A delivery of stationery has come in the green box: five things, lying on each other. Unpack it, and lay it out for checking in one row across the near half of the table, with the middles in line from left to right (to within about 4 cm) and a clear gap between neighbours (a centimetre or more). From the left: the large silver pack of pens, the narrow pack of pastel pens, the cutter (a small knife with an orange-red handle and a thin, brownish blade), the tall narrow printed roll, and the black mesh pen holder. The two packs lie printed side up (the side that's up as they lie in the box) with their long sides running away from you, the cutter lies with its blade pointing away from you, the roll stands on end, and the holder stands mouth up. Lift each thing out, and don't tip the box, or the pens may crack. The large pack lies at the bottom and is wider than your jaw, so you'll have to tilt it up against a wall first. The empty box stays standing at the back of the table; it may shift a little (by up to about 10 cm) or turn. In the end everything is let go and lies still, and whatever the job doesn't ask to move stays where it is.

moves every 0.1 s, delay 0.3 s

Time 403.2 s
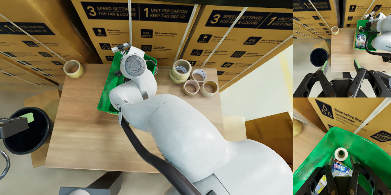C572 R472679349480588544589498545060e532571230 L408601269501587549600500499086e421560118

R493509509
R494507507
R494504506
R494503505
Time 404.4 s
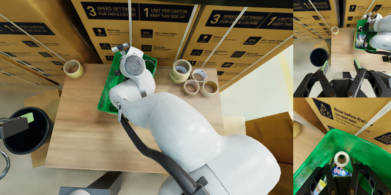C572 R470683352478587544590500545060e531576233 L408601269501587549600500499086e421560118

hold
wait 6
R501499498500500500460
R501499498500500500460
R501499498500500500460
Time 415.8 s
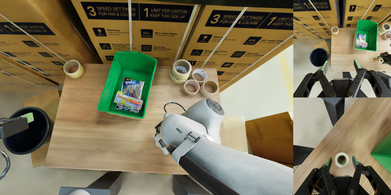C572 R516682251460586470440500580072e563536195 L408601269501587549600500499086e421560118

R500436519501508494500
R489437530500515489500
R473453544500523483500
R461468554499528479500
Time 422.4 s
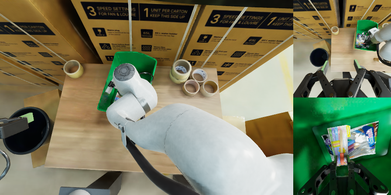C572 R481689304500600500538500592032e540558224 L408601269501587549600500499086e421560118

R500500500499500500472
R500500500499500500481
R500500500499500500486
R500500500499500500486
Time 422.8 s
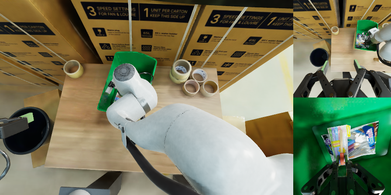C572 R482689304500600500538500593017e540558224 L408601269501587549600500499086e421560118

R500500500499500500486
hold
hold
hold
hold
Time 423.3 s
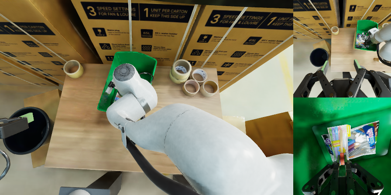C572 R482689304500600500538500593015e540558224 L408601269501587549600500499086e421560118

hold
hold
hold
hold
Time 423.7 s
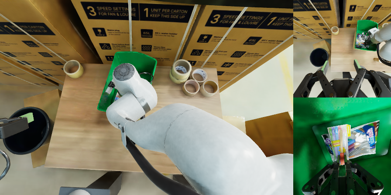C572 R482689304501600500538500593015e540558223 L408601269501587549600500499086e421560118

R499484500
R499467499
R499447497
R499432494
R499426491
R499426489
R499438489
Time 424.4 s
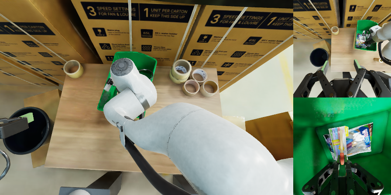C572 R481678305501600500538500592015e542555220 L408601269501587549600500499086e421560118

R500450491
R500471493
R499488495
R499498496
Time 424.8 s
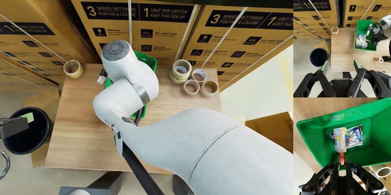C572 R481659304501600500539500592015e546548214 L408601269501587549600500499086e421560118

R498502496
R498502497
R498502497
R499502497
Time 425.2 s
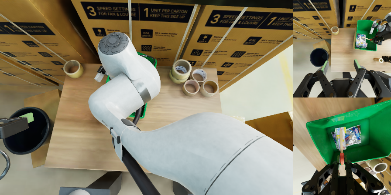C572 R482653303501600500539500592015e547546211 L408601269501587549600500499086e421560118

R500502498
R500502499
hold
hold
hold
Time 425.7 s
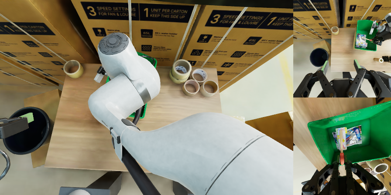C572 R481654302500600499538501593015e548546211 L408601269501587549600500499086e421560118

hold
R498494483501511500490
R497487466501523500490
R495478444501537499490
R494470427502546499490
R495465417502551499490
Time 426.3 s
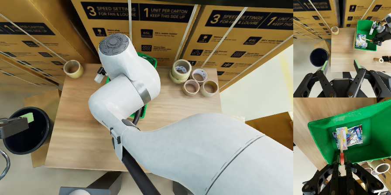C572 R481654300500600498545502589015e548545209 L408601269501587549600500499086e421560118

R499464412502554499490
R502479411502554499490
R505494412501555499490
R506524425501546499490
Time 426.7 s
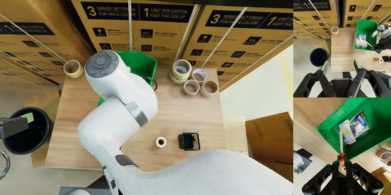C572 R477646279500600498580501560015e552539197 L408601269501587549600500499086e421560118

R505548440502538500490
R504567459502526501490
R503578472502519501490
R501581481501513501490
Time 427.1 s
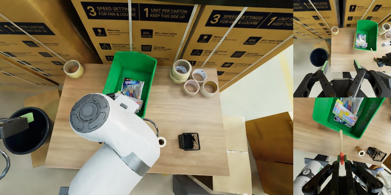C572 R477649256501600498599499517015e557535186 L408601269501587549600500499086e421560118

R498583485501511500490
R497576490501508499490
R495568493502506499490
R494557497502504500490
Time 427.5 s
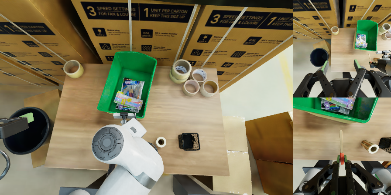C572 R479669248500600498600500502015e554536188 L408601269501587549600500499086e421560118

R494549500502503500490
R496538502
R497529504
R496517505
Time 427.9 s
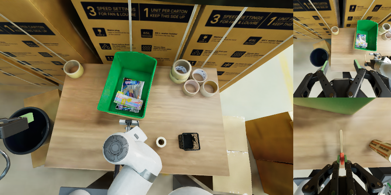C572 R479690245500600497600500497015e545542199 L408601269501587549600500499086e421560118

R495508506
R495503506
R496503506
R496503504
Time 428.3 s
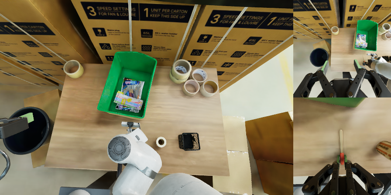C572 R479697244500600497600500496015e542545204 L408601269501587549600500499086e421560118

R497503503
R499503501
R500503500
R501503500
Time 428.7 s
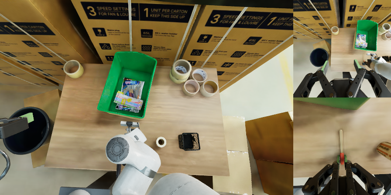C572 R478697246500600499600500496015e541545203 L408601269501587549600500499086e421560118

R501503500
R501503500
R501503500
R501503500
R501503500
R501503500
R501503500
R501503500500500500540
R501503500500500500540
R501503500500500500540
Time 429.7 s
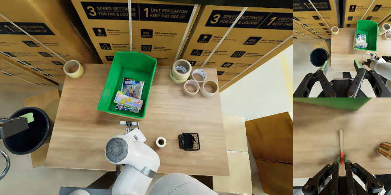C572 R478697246500600500600500495015e540545203 L408601269501587549600500499086e421560118

R500500500500500500540
R499498499500499500540
R499497499500499500539
R499496500500499500530
